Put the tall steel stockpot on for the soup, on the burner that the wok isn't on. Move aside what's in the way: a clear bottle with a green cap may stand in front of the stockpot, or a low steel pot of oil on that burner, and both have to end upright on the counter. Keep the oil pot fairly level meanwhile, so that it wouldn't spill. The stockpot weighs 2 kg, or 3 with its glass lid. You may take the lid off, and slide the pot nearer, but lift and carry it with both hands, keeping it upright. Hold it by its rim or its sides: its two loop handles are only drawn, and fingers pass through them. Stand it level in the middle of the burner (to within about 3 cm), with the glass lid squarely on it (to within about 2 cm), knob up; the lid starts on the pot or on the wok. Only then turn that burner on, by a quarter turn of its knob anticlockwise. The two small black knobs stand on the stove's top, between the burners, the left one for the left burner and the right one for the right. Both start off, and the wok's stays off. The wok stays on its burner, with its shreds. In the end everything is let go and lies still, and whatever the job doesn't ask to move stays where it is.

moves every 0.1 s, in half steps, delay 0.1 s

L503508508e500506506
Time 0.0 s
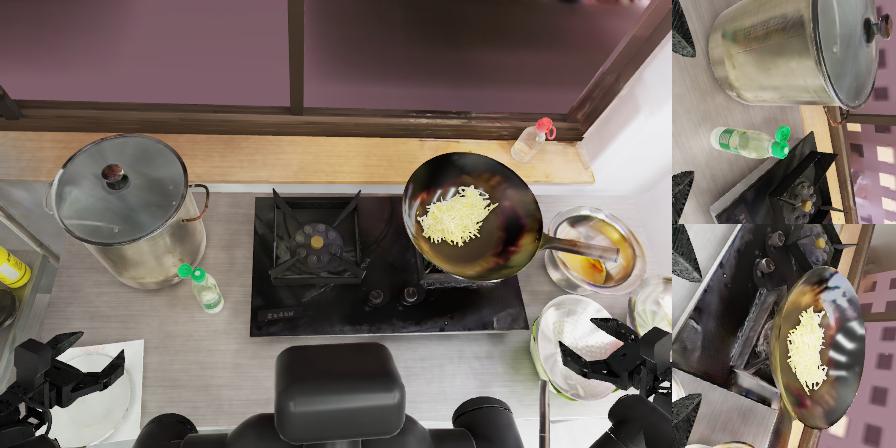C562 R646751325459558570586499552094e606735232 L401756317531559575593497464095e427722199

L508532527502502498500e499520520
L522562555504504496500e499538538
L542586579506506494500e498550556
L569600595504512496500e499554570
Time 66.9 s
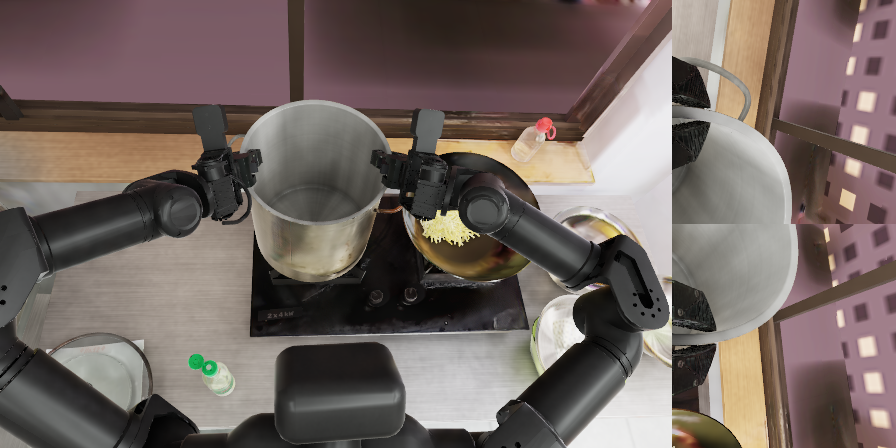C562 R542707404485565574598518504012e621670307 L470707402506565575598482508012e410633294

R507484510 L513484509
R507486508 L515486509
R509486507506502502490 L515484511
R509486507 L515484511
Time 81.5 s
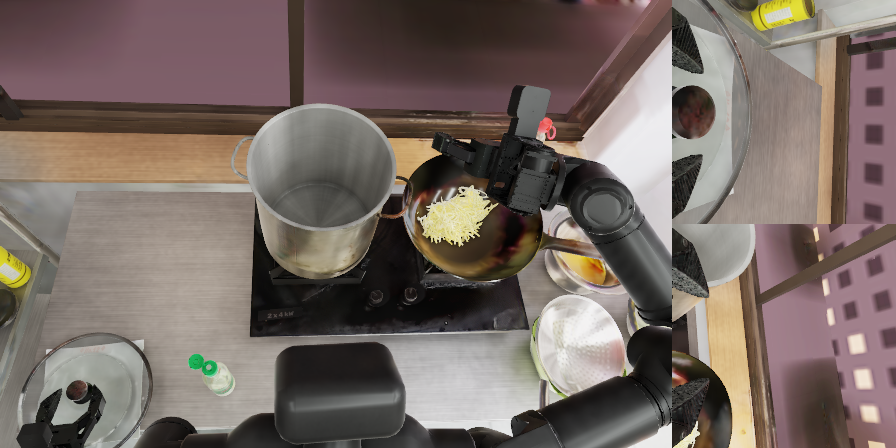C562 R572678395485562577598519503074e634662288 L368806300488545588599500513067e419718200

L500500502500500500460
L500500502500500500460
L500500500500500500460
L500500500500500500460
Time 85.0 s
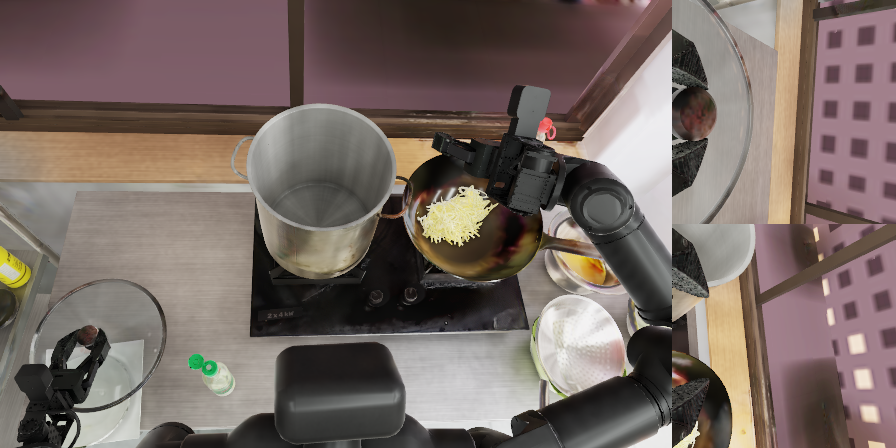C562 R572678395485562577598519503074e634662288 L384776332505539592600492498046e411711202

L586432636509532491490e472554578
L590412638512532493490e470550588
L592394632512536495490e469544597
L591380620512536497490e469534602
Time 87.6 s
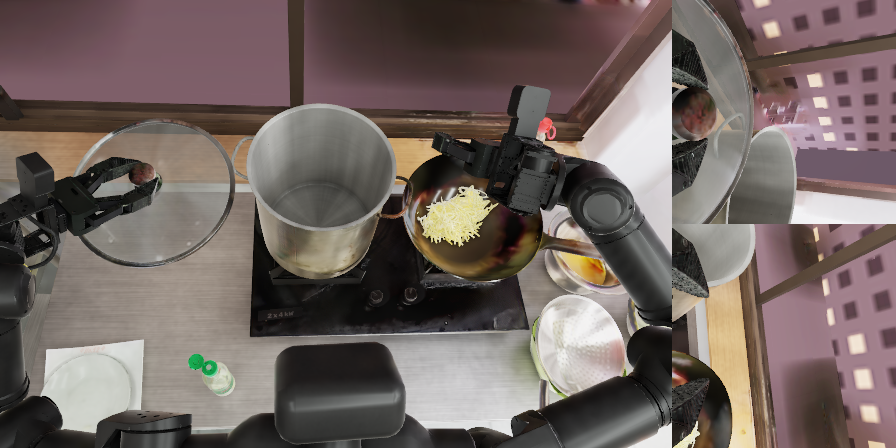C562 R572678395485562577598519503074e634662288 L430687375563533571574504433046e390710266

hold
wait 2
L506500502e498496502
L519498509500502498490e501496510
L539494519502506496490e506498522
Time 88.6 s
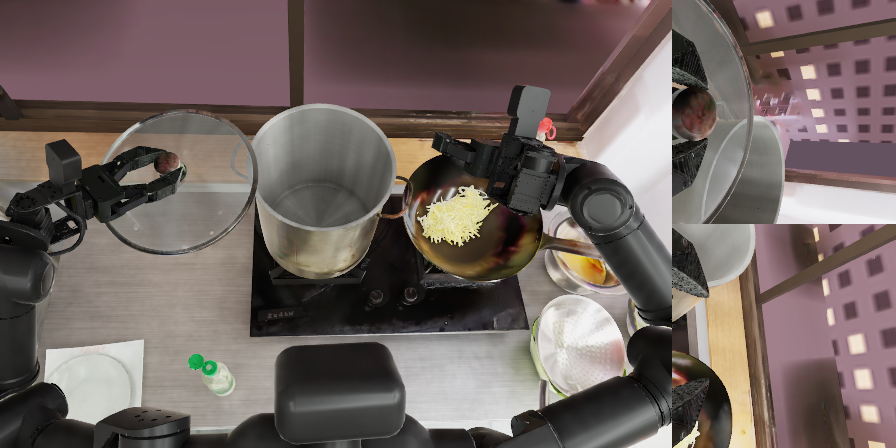C562 R572678395485562577598519503074e634662288 L443686382567529568571502429046e392709273

L619472539503514492490e519484563
L627470537503512492490e521476567
L631470531504512494490e523472565
L632472524500512494490e525466566
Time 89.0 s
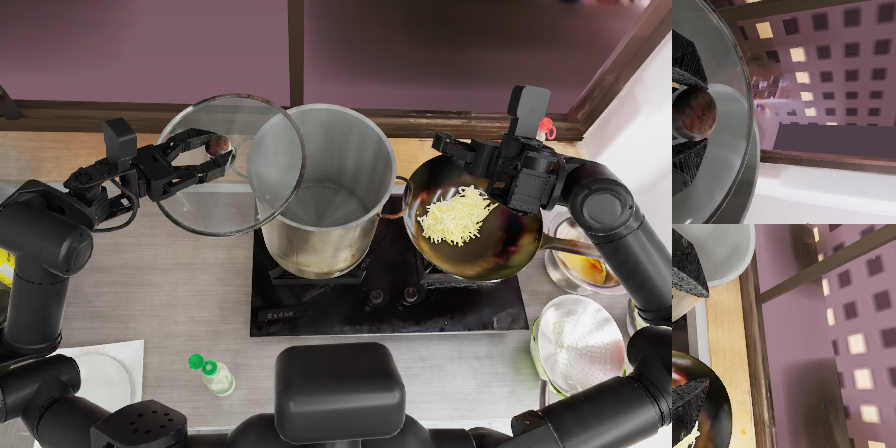C562 R572678395485562577598519503074e634662288 L470681391575524562564499423046e397704287

L630476521498510498490e527458564
L622480517498506500490e526452560
L611486514498504504490e524450554
L599496513496502506490e524448548
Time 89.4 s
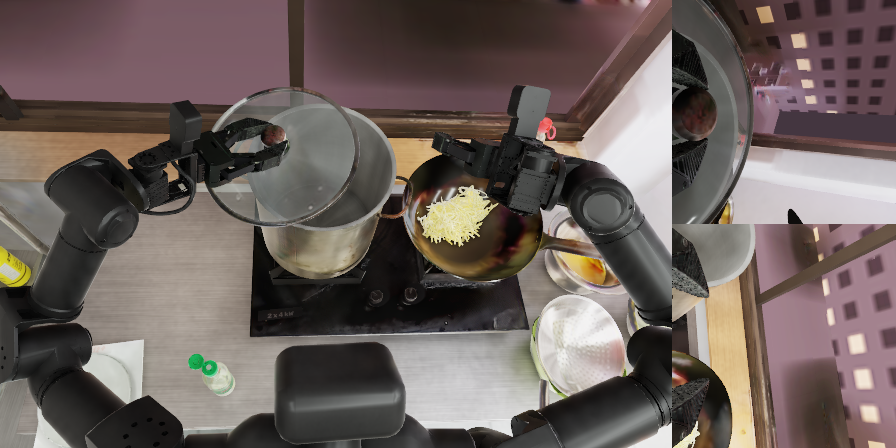C562 R572678395485562577598519503074e634662288 L495680394577526558561496421046e401696298

L585500512497498508490e523446542
L569506511497496510490e521448535
L551508512497496510490e518452529
L537508513499494508490e516456523
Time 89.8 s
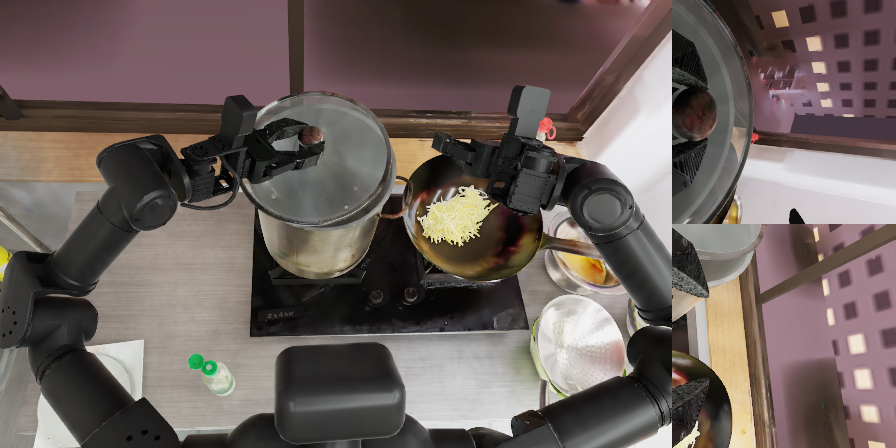C562 R572678395485562577598519503074e634662288 L508682396574533559563497423046e405687305

L525504514501492508490e511464517
L519502511500494506490e511472513
L513496507e507482508
L504492504e504492504
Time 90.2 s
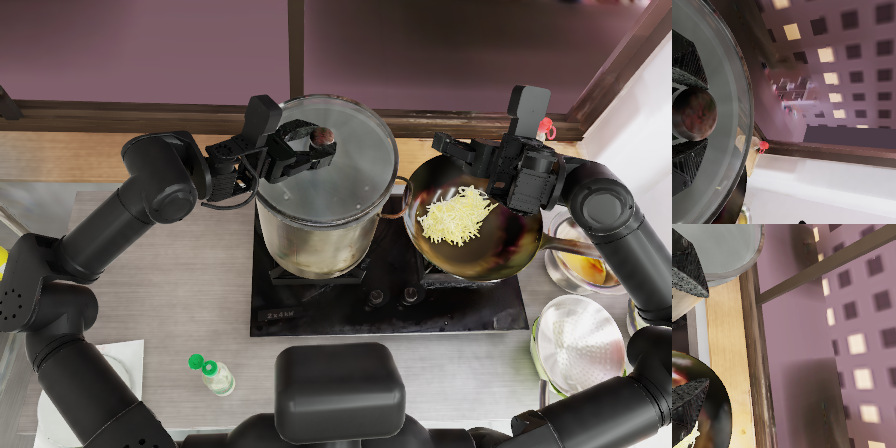C562 R572678395485562577598519503074e634662288 L512685398569538562567500426046e407681308

L500492504
L500492504
L500492504
L500492504
L502492502
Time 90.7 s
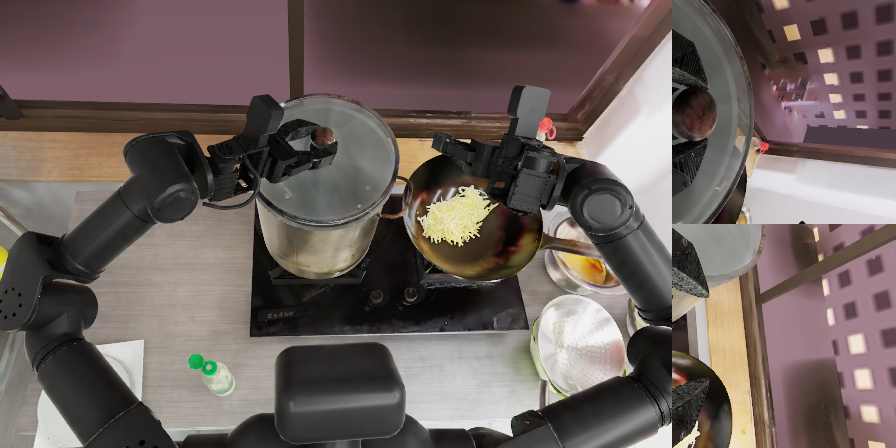C562 R572678395485562577598519503074e634662288 L512685399569538562567500426046e407681308

L502494500
L502496500
hold
hold
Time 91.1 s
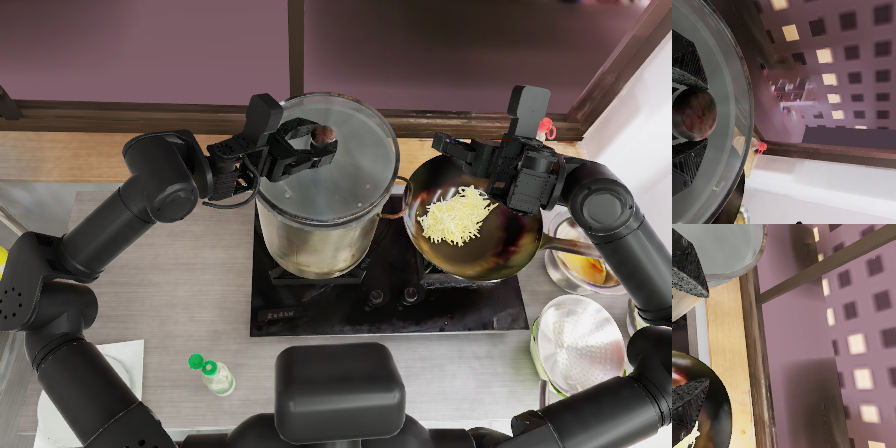C562 R572678395485562577598519503074e634662288 L512684399569537562567500426046e407681308

hold
L500506500
L500512498
L500516496
L500516496
L498516498
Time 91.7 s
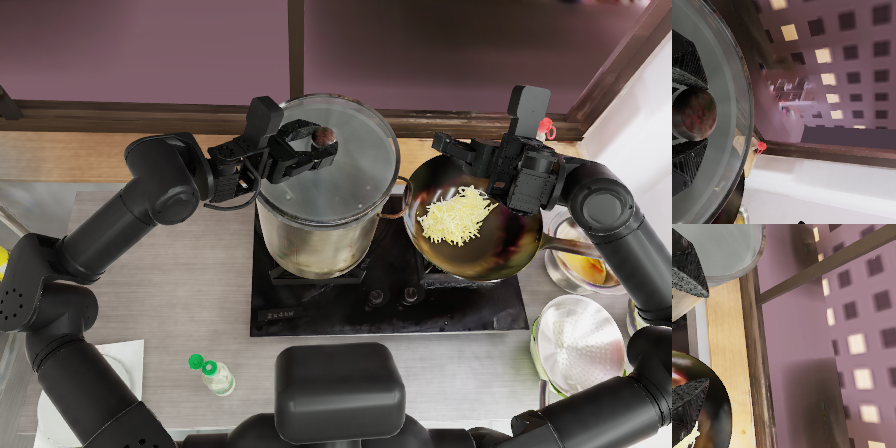C562 R572678395485562577598519503074e634662288 L512686399569537562567500426046e407682308

L498516496
L498516496
L500516496
L500516496
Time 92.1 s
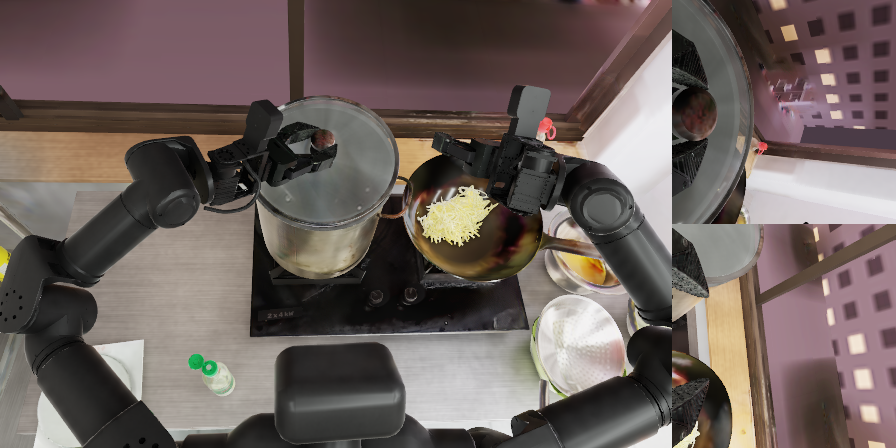C562 R572678395485562577598519503074e634662288 L512688398569536562567500426046e406683307

L498516496
L498514498
L498516498
L500516496
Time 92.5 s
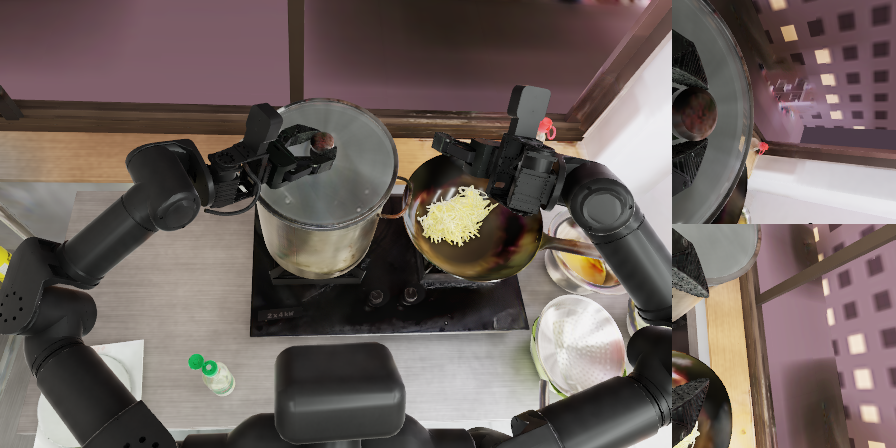C562 R572678395485562577598519503074e634662288 L512689398569536562567500426046e406683307

L498520496
L498522496
L498518498
L498516496
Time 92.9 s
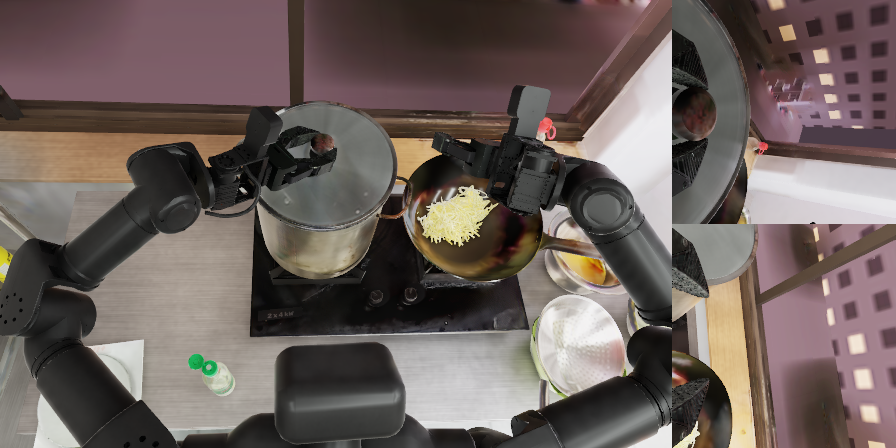C562 R572678395485562577598519503074e634662288 L512690398569536563567500426046e406684306

L498516496
L498516496
L498516498
L498516498
L498514498
L498512498
L498512498
L498510498
L498508498
L498508498
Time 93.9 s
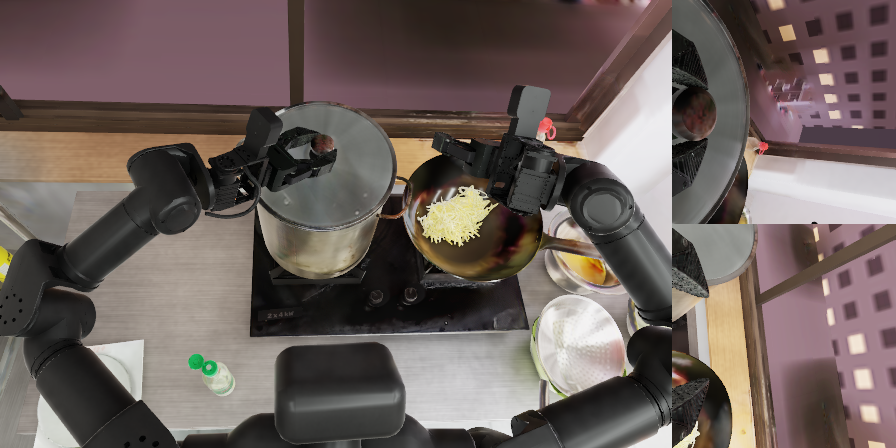C562 R572678395485562577598519503074e634662288 L512690398569536563567500426046e406684306

L500508500498500502529
L500508500498500502529
L500504500498500502526
L502492500500500500512
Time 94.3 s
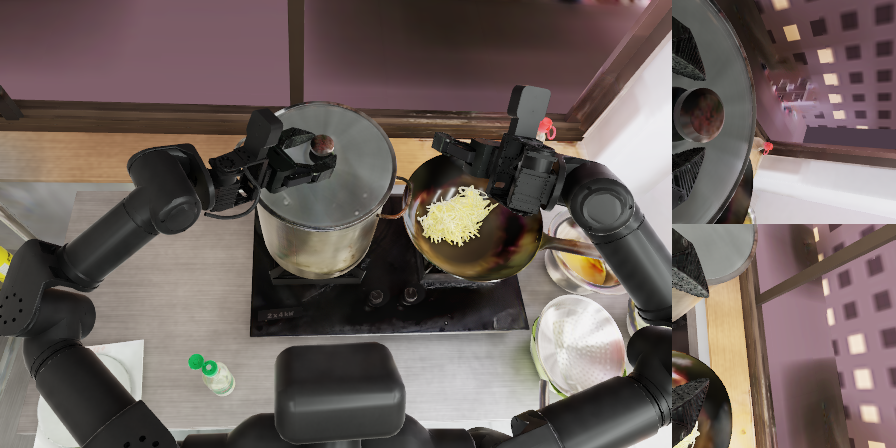C562 R572678395485562577598519503074e634662288 L512693397569538562567500426071e406684306

L502492502
L502494502
hold
hold
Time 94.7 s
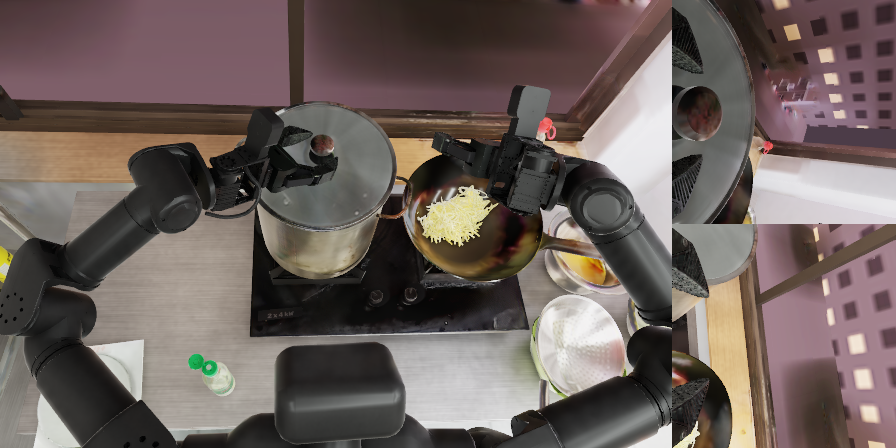C562 R572678395485562577598519503074e634662288 L512692398569538562567500426074e405684306

hold
hold
L472472474
L444444450
L428424445
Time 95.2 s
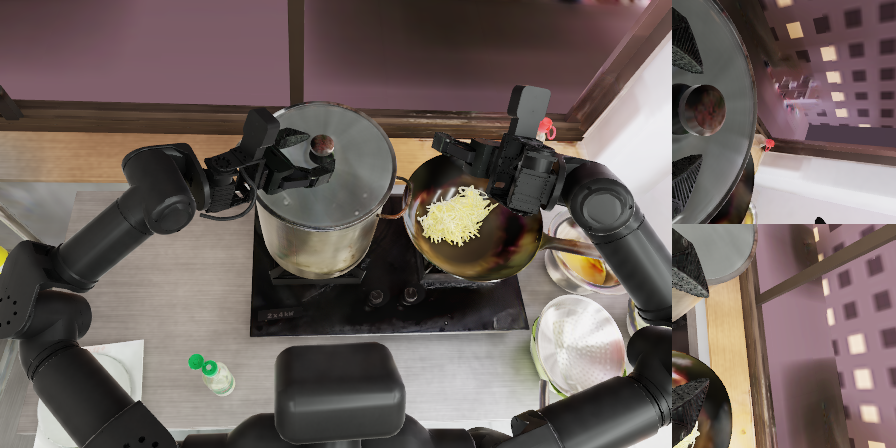C562 R572678395485562577598519503074e634662288 L509689394569539561567498425074e403682304

L432426443
L432428443
L432426443
L459454467
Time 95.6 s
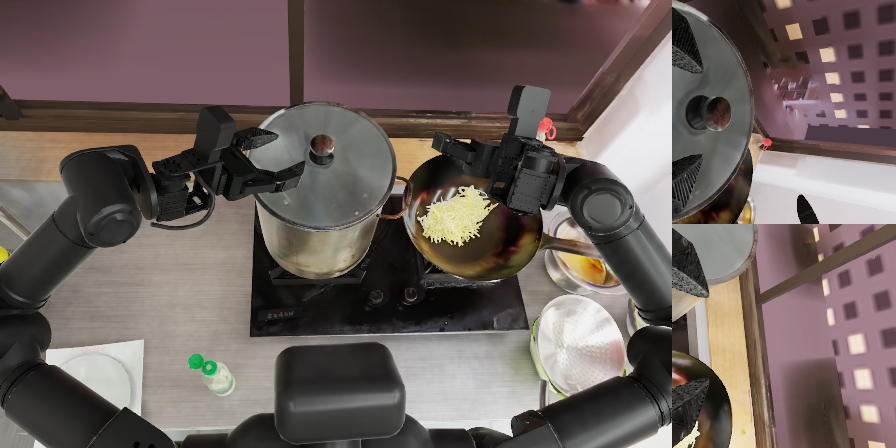C562 R572678395485562577598519503074e634662288 L495675382569538561567499426074e394676294

L487482491
L502504498
L502504498
L502504498
L502504498
L502504498
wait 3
R500514500498502500500e500502502
R500554498490508499500e500510504
